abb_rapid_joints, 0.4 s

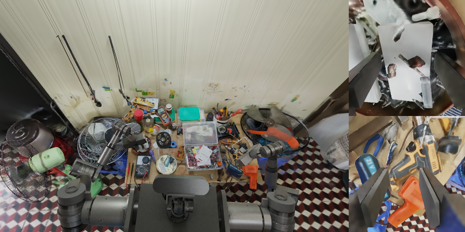R joints 129 -58 -89 -119 44 135 -20, 376 -418 206, 29 1 -96, 62 -76 18, 26. L joints 42 70 121 80 -40 -105 -46, 485 278 46, 12 -8 -99, -32 94 -11, 48. Camera -84 26 1330, 55 0 -83, 4 -100 3
T_ROB_R: MoveAbsJ [128.7,-58.3,-89.4,-118.6,43.8,135.1,-19.7], vmax, fine, tool0;
T_ROB_R: g_MoveTo 26.1;
T_ROB_L: MoveAbsJ [42.2,70.2,121.2,79.6,-40.0,-104.8,-46.1], vmax, fine, tool0;
T_ROB_L: g_MoveTo 48.3;

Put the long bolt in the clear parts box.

T_ROB_L: MoveAbsJ [41.7,70.3,120.6,80.4,-40.4,-106.3,-46.4], vmax, fine, tool0;
T_ROB_L: g_MoveTo 46.5;
